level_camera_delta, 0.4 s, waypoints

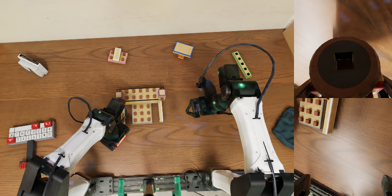R 180 715 222, -41 91 7, 89 38 25, 76. L -128 850 131, 16 98 -12, 63 0 78, 64. Camera 911, -1 94 35, 100 1 0

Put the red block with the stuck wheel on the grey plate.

R470484499481512503501 L504432511531531512459
